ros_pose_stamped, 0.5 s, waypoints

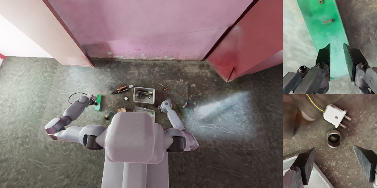R 282 -250 70, 0 0 -100, -50 -87 0, 59. L 333 502 74, 13 -4 -99, -29 -96 0, 19. Camera 40 -36 1433, 30 2 -95, 4 -100 -1
right_pose: {position: {x: 0.2817, y: -0.2500, z: 0.0704}, orientation: {x: -0.966, y: 0.258, z: -0.001, w: 0.002}}
right_gripper: {position: 0.0588}
left_pose: {position: {x: 0.3333, y: 0.5024, z: 0.0741}, orientation: {x: 0.987, y: -0.148, z: 0.069, w: 0.010}}
left_gripper: {position: 0.0189}

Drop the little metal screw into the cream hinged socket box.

right_pose: {position: {x: 0.2815, y: -0.2503, z: 0.0703}, orientation: {x: -0.966, y: 0.259, z: 0.000, w: 0.003}}
right_gripper: {position: 0.0576}
left_pose: {position: {x: 0.3498, y: 0.5079, z: 0.0740}, orientation: {x: 0.894, y: -0.444, z: 0.060, w: 0.031}}
left_gripper: {position: 0.0191}
